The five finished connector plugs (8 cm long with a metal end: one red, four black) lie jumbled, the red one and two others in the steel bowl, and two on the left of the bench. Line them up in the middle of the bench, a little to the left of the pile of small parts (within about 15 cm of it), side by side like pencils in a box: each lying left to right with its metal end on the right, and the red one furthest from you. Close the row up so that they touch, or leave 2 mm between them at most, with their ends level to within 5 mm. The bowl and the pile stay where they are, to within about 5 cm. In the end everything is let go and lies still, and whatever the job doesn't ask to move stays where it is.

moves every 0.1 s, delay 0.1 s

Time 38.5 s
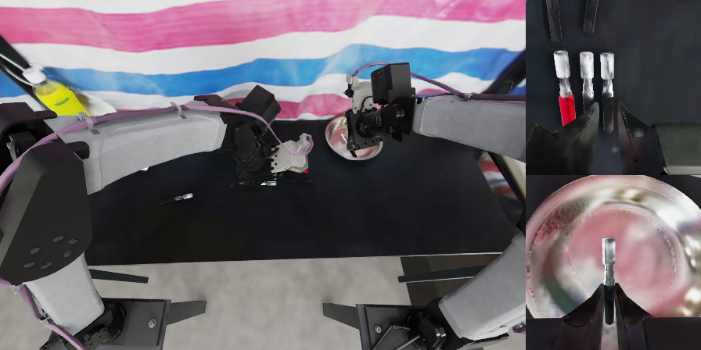C564 R560639348486586548596501528009 L497636319542591498499498400018

R500479506504500500492 L493455507506497495500
R499458513509500501492 L477472505504495496500
R499442512509500501492 L452487496502491497523
R499431513509500501492 L432495492501488498523
R503445504506507500492 L421494488501487497513
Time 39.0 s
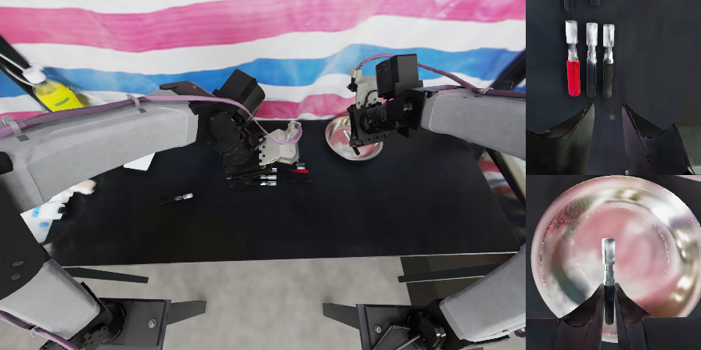C564 R560631347486586549596500528009 L488628318544590503505500400033

R508465493503514499492 L421491488503488496500
R513484478501531499492 L422492486503489495500
R516492468501546500492 L424494484503491496500
R519498456501559501492 L440500489503494496500
R522498453503568501492 L454506493504497497500
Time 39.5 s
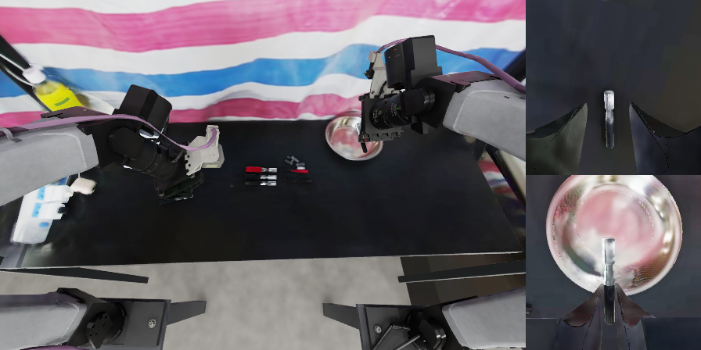C564 R561621339500585552600500500009 L454628311545589512527499404040

R525501454505573501492 L475520495501500498500
R525503457507575500492 L487529496499502498500
R524520464507568497492 L496523497499502499500
R521537471507561495492 L498516496
R516540484507544496492 L501505498500502499500
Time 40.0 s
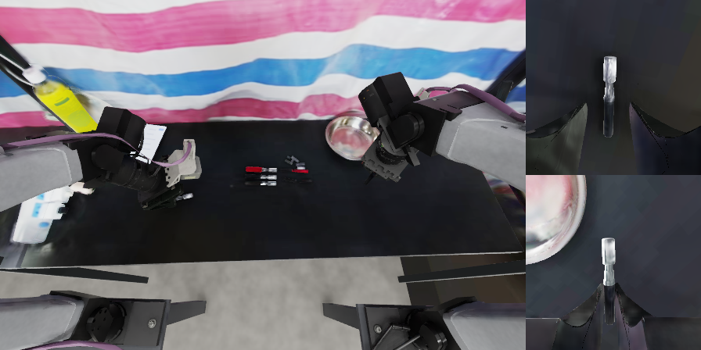C564 R567625318538587531569496427009 L444637308545588512530498405040

R512538492505530496492 L504501499500504499500
R509522499505517496492 L504501499500503499500
R507512501504510496492 L503501499
R505508499500504498530 L502500499
R502509497497501499530 L502500499
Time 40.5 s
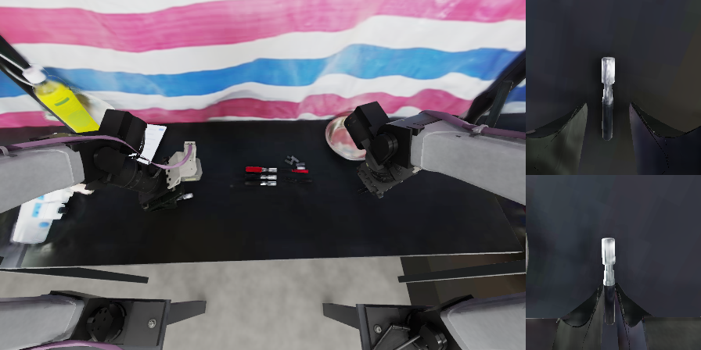C564 R569635314547586523543501409012 L445638308546588512529498404040

R500497503500500500523 L502500499
R498485509504500501500 L502500499
R499475509504499501500 L502500499
R499466509504498501500 L502500499
R503474506503488500500
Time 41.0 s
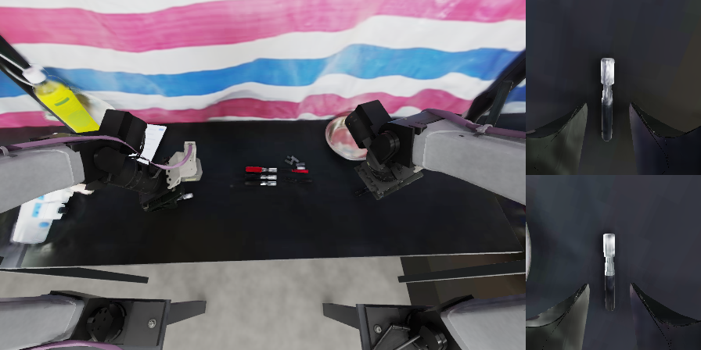C564 R569633314546586523542502409038 L445638308546588512528498404040

R508488502501478499500
R508497498497460497500
R508503491493446494500
R505503492492435493500
R503503491491429491500
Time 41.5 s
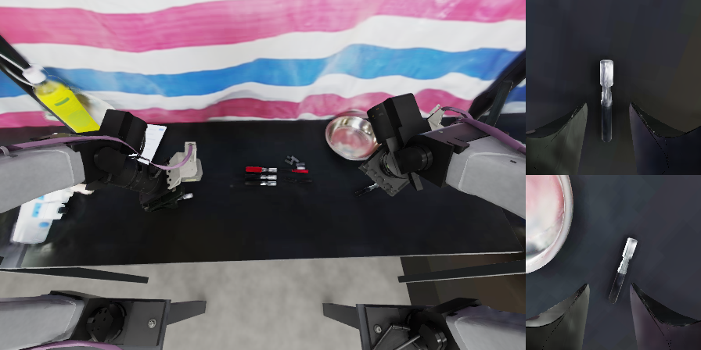C564 R568628317534584542567510426038 L445638308547588512528498404040

R500504491491425491500
R497505492492423491500
R495504497493421493500
R493503502495421494500
R492501504497420496500
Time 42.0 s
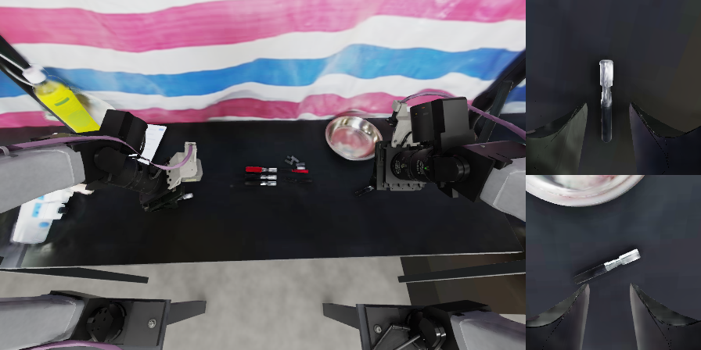C564 R569629314495588547600500510038 L445638308547588512528498404040

R490497509500420498500
R491495511503421499500
R491495512505421500500
R490496512507421501500
R488496513508420502500
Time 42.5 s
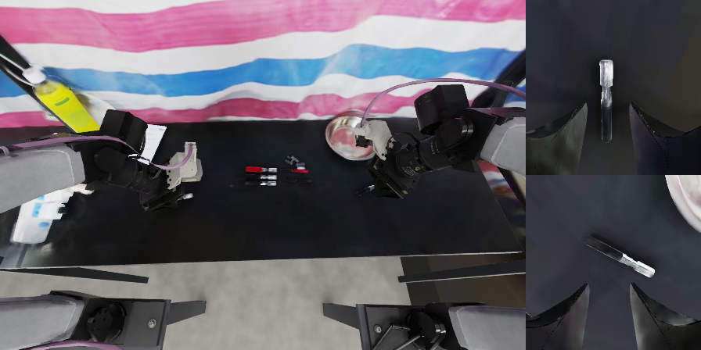C564 R567630311466593514551506586038 L445638308547588512528498404040

R493499515508426501500
R499502516508431500500
R500516510507446500500
R501529504505460500500
R501529501502475500500
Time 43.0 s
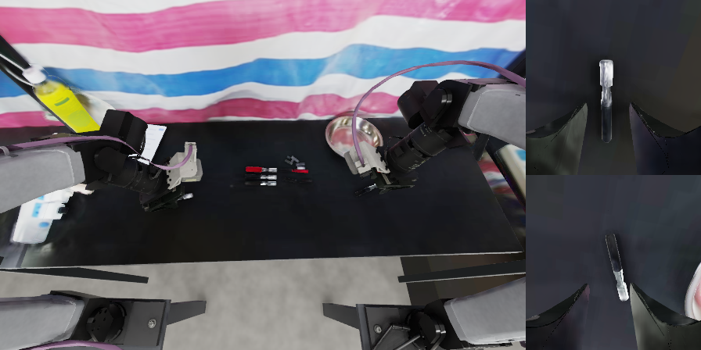C564 R566631312465593487473503596038 L445638308547588512528498404040

R501525496498485500500
R498516496498492502500
R495510497498496504500
R495508496497497504500
R495507496497498504500
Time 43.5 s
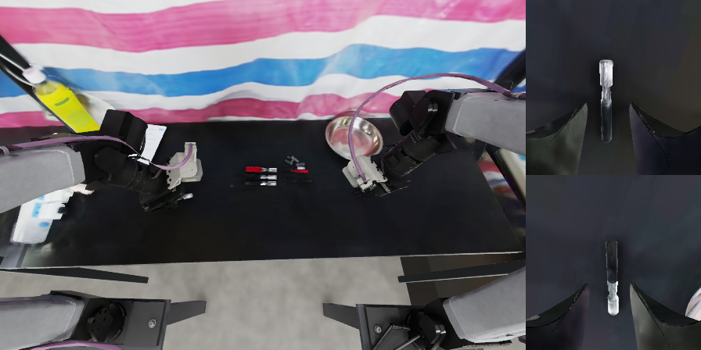C564 R566637312467593485459501591038 L445638308547588512528498404040

R496507497497498503500
R496507497497499503500
R496507497497499503500
R496507497497499503500
R496507497497499503500
R496507497497499503500
R497506498498499502500
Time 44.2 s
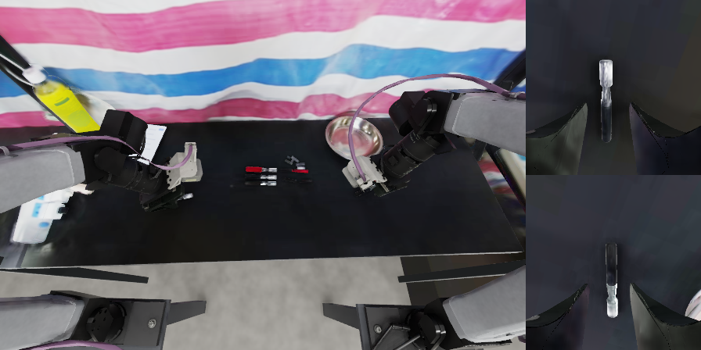C564 R566637312466592484459501591038 L445638308547588512528498404040

R498503499
hold
hold
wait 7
R500500500 L500500500500500500460
R500499501 L500500500500500500460
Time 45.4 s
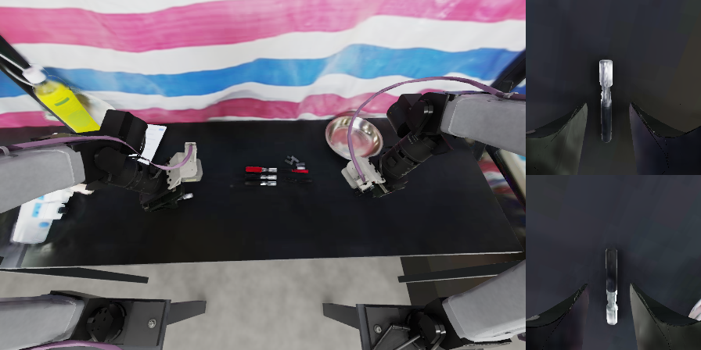C564 R565638312464592482458501591038 L445638308547588512528498404030

L500499500500500500482
L500500500500500500492
R500498501 L500499501500500500492
R500498501 L500499501501500500492
R500498501 L501485507504500499492
R500498501 L502471514508500499492
R500498501 L503460515508499500492
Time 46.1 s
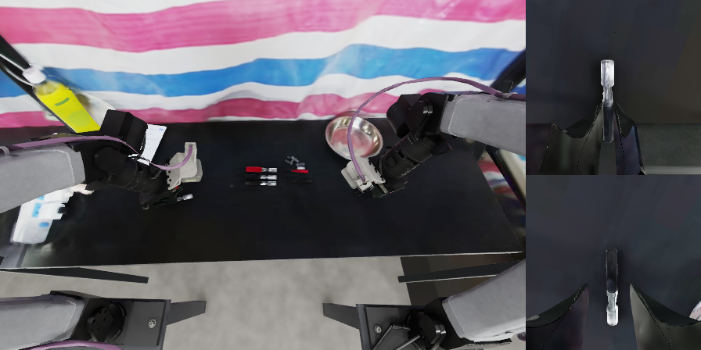C564 R565638312464592482458501591038 L445638308546588511528498404010

R500498501 L504451519510498501492
R500498501 L525466520508501502492
R500498502 L544484521505504502492
R500498502 L565494519503507501492
R500498502 L575497520502507501492
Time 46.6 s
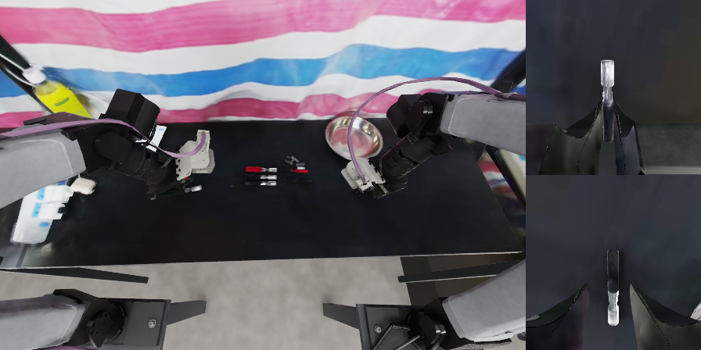C564 R565638311464592482458502591038 L456628310546588510520500402010

R500498503 L580493519502507500492
R500498502 L581491519502506500492
R500498503 L573493519503505500492
R500498503 L566496517503504500492
R500498503 L541511511502502501492
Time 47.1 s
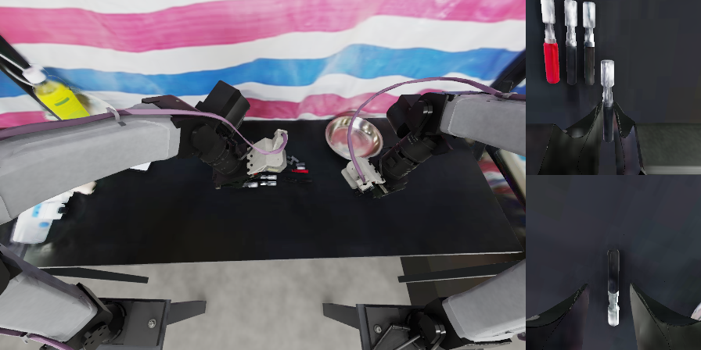C564 R565638311464592482458502591038 L489629314547588500503499400010

R500498503 L522524507501500502492
R500498503 L509521505500499500491
R500498503 L506513503499499499491
R500498503 L504505502500500498491
R500499502 L504502502501501498491
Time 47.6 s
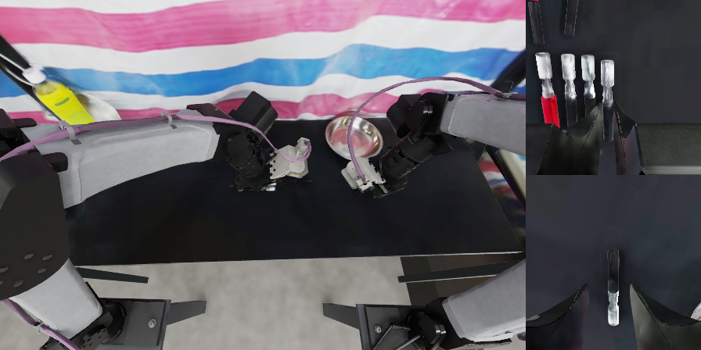C564 R565638311464592482458502591038 L498636314546589498500497400010

L503501501
L502501501
L502501501
L502501501
L502501501
L503500502
L503500502
L502500501
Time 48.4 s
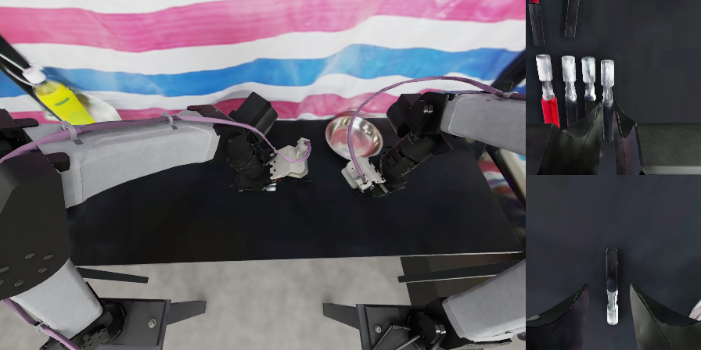C564 R565638312464592482458502591038 L498637315547588498500498400010

L502500501
L502500501
L502500501
L502500501
hold
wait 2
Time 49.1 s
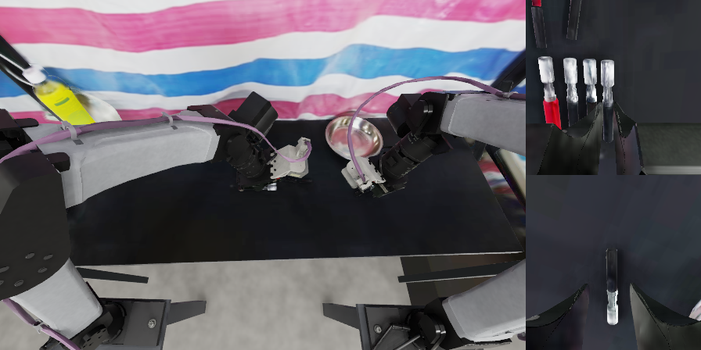C564 R565638312464592482458502591038 L499636315548588498500498400010

hold
L499500500500500500514
L499499500500500500509
R500500500500500500462 L502494503501500500506
R500500500500500500462 L505488507502500499500
R500500500500500500482 L506466508505499496500
R500500500500500500492 L507443509507499494500
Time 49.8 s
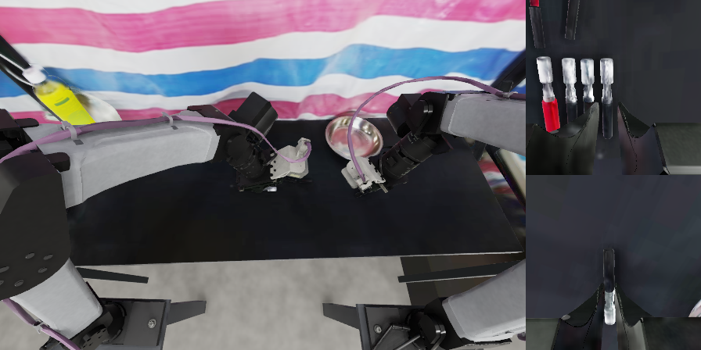C564 R565638312464592482458502591009 L498636315547588498499498400018

R500500500500500500492 L491423512508492495500
R500500500500500500492 L478405518510485496500
R500484506504500500492 L452410514508472497500
R500468512508500500492 L428425510506460500500
R495458510508502500492 L412449506503452500500
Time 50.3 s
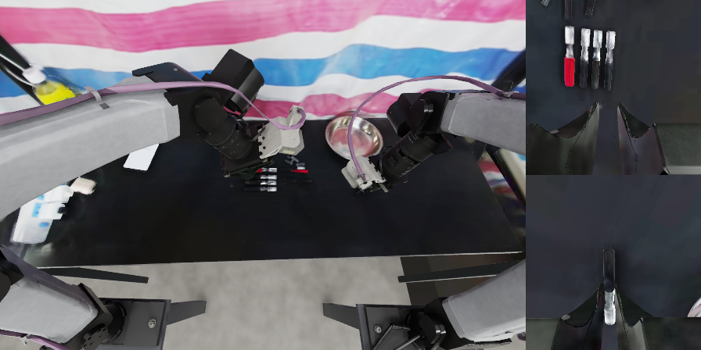C564 R565638312464592482458501591009 L493616314549587503507499400018

R491456506506503500492 L408469503502448501500
R469474497501508501492 L406486502501447501500
R449492491498512501492 L406493500500446501500
R428502492496517502492 L406495500501446501500
R419505492493522502492 L406494500502446501500
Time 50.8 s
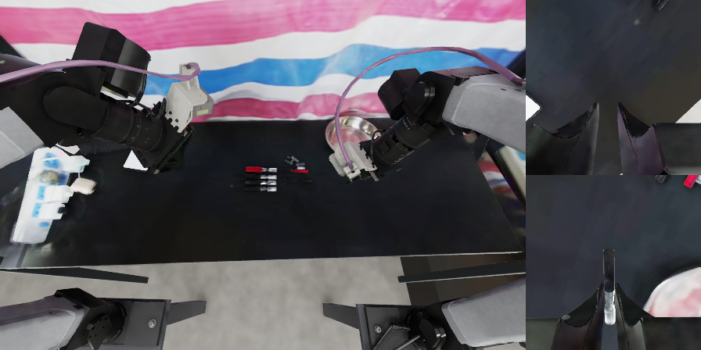C564 R552626316463593491459493591009 L454604314536587534569499428018

R420506491492526500492 L411494499503449502500
R423506492492528498492 L415493498503451502500
R424505494493529498492 L434493497503462502500
R425503496494530498492 L449494497502470502500
R433505497495528497492 L470494497502482502500
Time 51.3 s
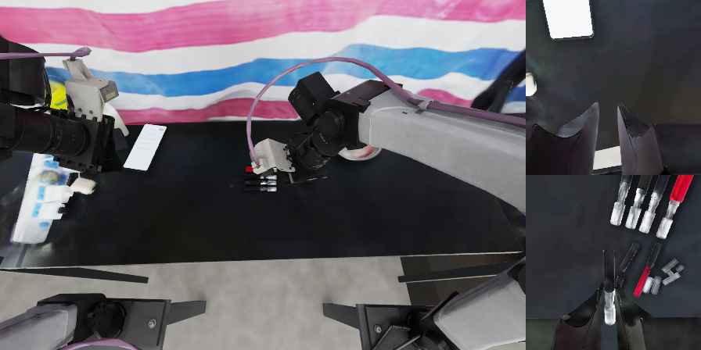C564 R515627314459591497478493597009 L423604313511587547598499479018

R441507499495526497492 L481493498503488503500
R466522497495522495492 L494498499501496502500
R486536496495517494492 L501503500499500500500
R502534496496513494492 L500502500
R509528497497509494492 L498502500
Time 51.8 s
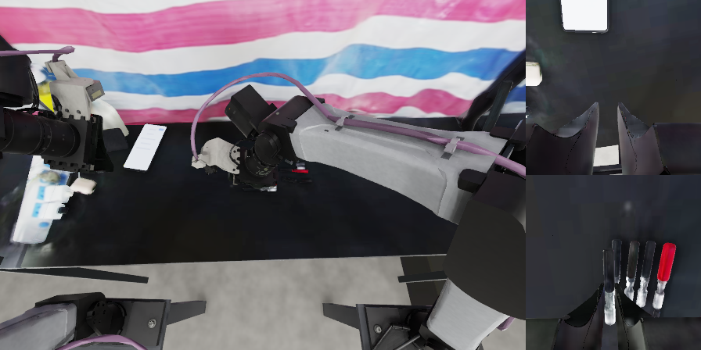C564 R494630312459591501497497600009 L420604312508587548599498486018

R508520493496504495492 L498499500
R505515492496501497492 L498498500
R504514493496500497492 L497498500
R504514493496500497492 L497498500
R504514493497501497492 L498498500
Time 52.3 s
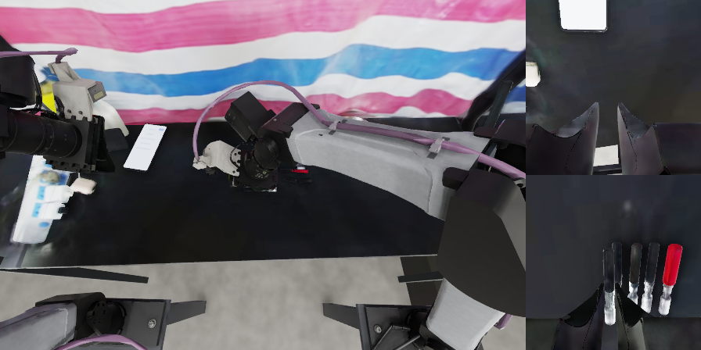C564 R494634312460592502502499600009 L420605312509588547599498486018

R504512494497501498492 L497498500
R505512494497501498492 L497498500
R505512493497501497492 L497498500
R505512493497501497492 L497498500
R505512494497501497492 L497498500
R506512494497501497492 L497498500
R506512494497501497492 L498498500
R506512494497501497492 L498498500
R506512494497501497492 L498498500
R506512494497501497492 L498498500
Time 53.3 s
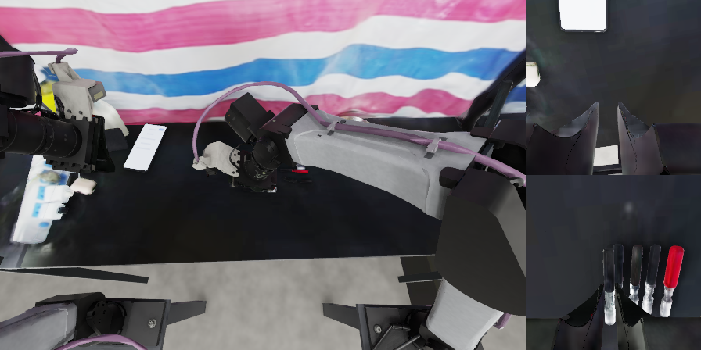C564 R494634312460592502501499600009 L420605312509588547599498486018

R505511494497501498492 L498498500
R503508496 L498498500
R501504498 L498498500
L498499500
L498499500
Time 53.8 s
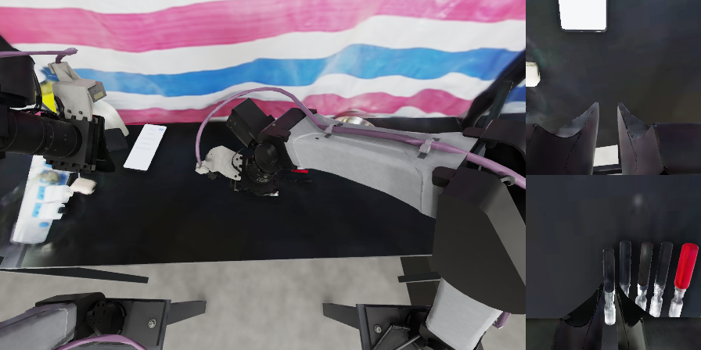C564 R495637310462592500502501600009 L420605312509588547599498486018

R498496505502502500492 L500499500
R495490510504503499492 L501499500500500500500
R498497507503502498492
R501502504502502498492
R500503502501500499492
R498503500500498501492
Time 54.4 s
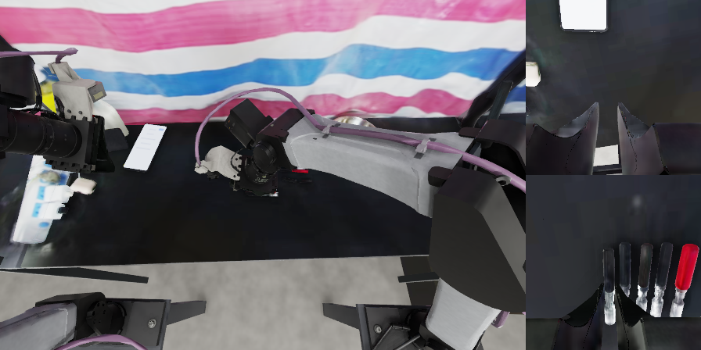C564 R495637310462593500503501600009 L420605312508588547599498486018

R499498508501499501492
R499492516502501502492
R500491520502501502492
R499491521503500502492
R499491519503500502492
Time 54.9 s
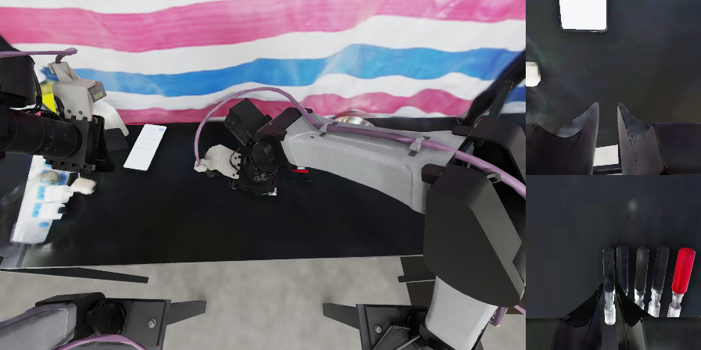C564 R495638312462593500504502600009 L420605312508588547599498486018

R499492514503500502492
R494491509503498502514
R490491506503497503509
R492490506503497502506
R495490505502498501500
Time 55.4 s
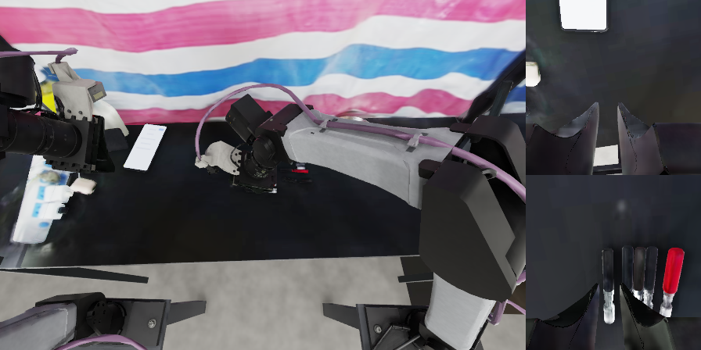C564 R494638313462592500504501600018 L420605312508588547599498486018

R500465512506500502500
R505441519510502503500
R503452530508502499500
R500467539506502494500
R499485537506502495500
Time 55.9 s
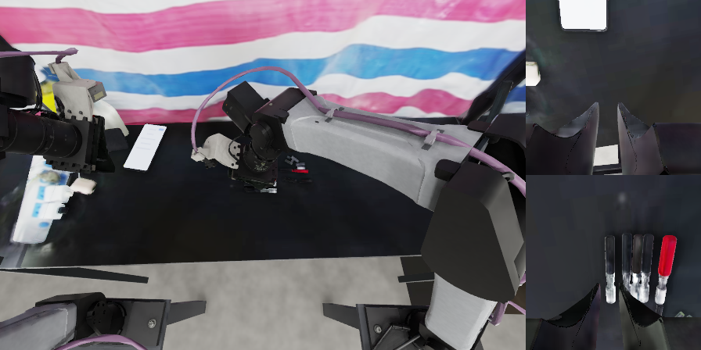C564 R495629315464593499504502600017 L420605312508588547599498486018

R503507527504501494500
R506507516503501496540
R502496517505500499540
R499494507504499501540
R497499497500497501531
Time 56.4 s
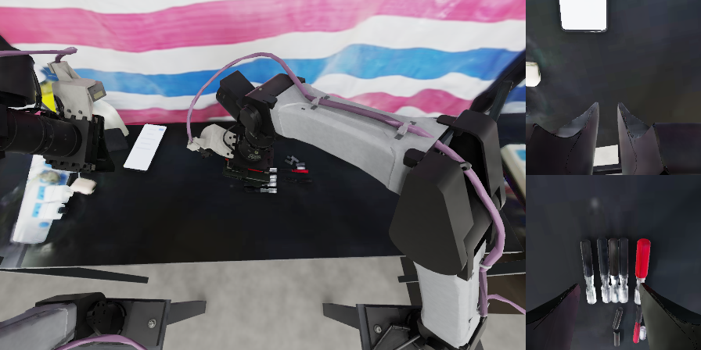C564 R494631319469595500505502600060 L420605312508588547599498486018

R499500497500497500524
R501500498500498500508
hold
hold
hold
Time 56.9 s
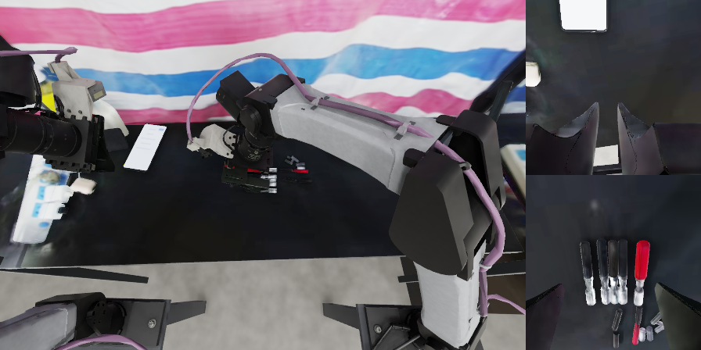C564 R494631319468595500504502600087 L420605312508588547599498486018

hold
R500498500
R500498500
R500498500
R500498500
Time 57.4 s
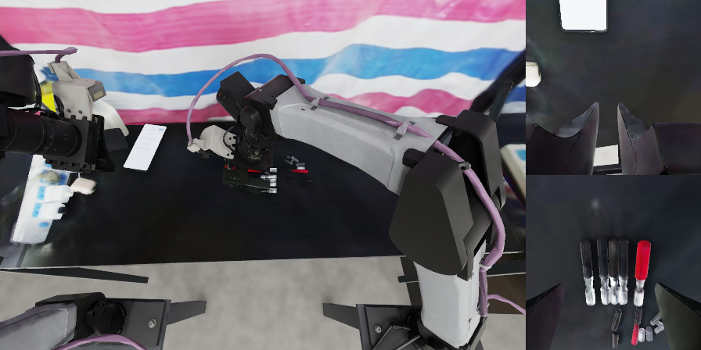C564 R494631319468595499503502600087 L420605312508588547599498486018

R499497500
R499497500
R499497500
R499497500
R499497500
R499497500
R499497500
R500494509502501502500
R500491517503503503500
R503502515502503501500
R505514511500503500500
R505520509
R508526505498502498500
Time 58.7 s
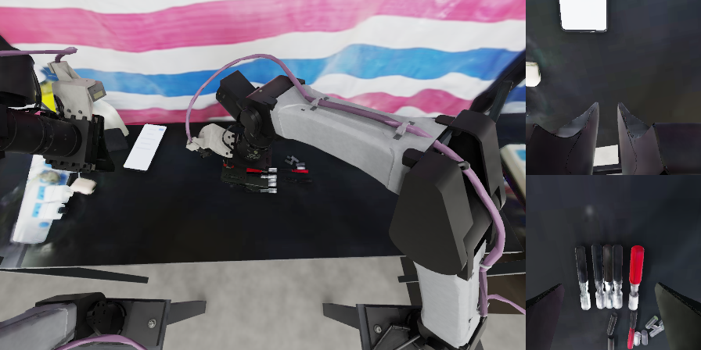C564 R493632321466594502503499600087 L420605312508588547599498486018

R505526499497501497500
R501524495497499497500
R501519496497500497500
R502515499498500498500
R502513499
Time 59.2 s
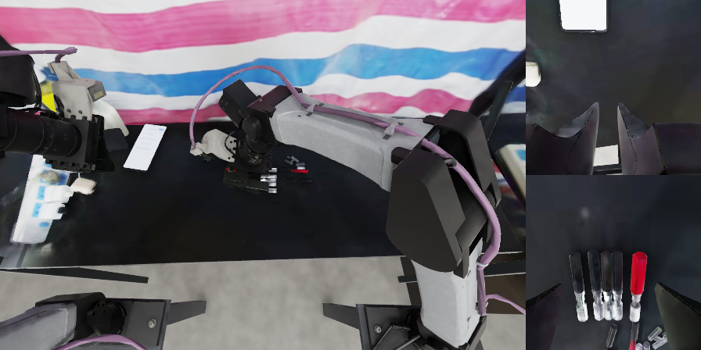C564 R493636321467594501503500600087 L420605312508588547599498486018

R503513499
R503512498498500498500
R502511499
R502510499
R502509500
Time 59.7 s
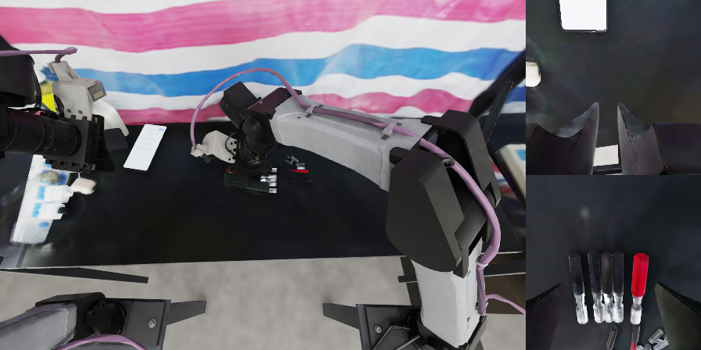C564 R493637321467594501503500600087 L420605312508588547599498486018

R502509499
R502509500
R502510499
R502509499
R502510499
R502509499
R502509499
R502509500
R500506501
R497503503
R502505507498501498500
R504506512499502499500
R507512508498502498500
R508517504498502498500
R504517500498501498500
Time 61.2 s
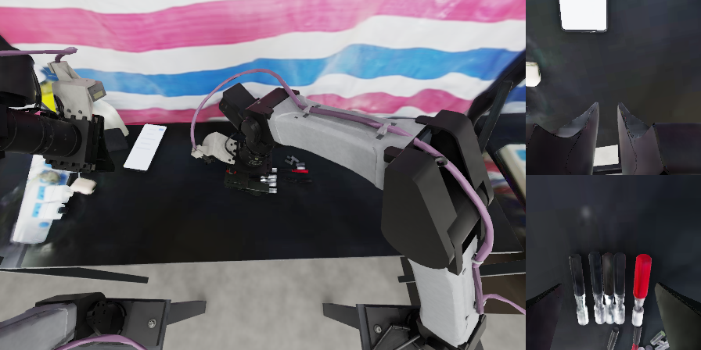C564 R494639320468595499503501600087 L420605312508588547599498486018

R501516496498500498500
R502513496497500498500
R503513498498500498500
R502506500
R501500501500500500500
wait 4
R500500500500500500462
